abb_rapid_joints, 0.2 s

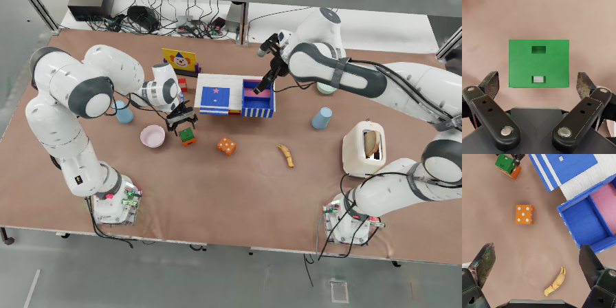R joints 40 -14 5 -124 24 127 -27, 351 -82 388, -1 42 -91, 87 -44 -22, 85. L joints -58 12 22 -142 -40 136 148, 302 250 59, -36 -21 -91, -51 86 1, 85. Camera -292 -4 1190, 40 2 -92, 8 -100 2
T_ROB_R: MoveAbsJ [39.5,-13.9,4.5,-124.5,24.3,127.3,-26.6], vmax, fine, tool0;
T_ROB_R: g_MoveTo 84.9;
T_ROB_L: MoveAbsJ [-57.7,12.3,22.2,-142.1,-40.2,135.9,148.3], vmax, fine, tool0;
T_ROB_L: g_MoveTo 84.9;

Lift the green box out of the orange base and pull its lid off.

T_ROB_R: MoveAbsJ [39.5,-14.0,4.5,-124.5,24.3,127.3,-26.6], vmax, fine, tool0;
T_ROB_R: g_MoveTo 84.6;
T_ROB_L: MoveAbsJ [-57.6,11.6,22.2,-142.5,-40.2,135.8,148.5], vmax, fine, tool0;
T_ROB_L: g_MoveTo 45.0;
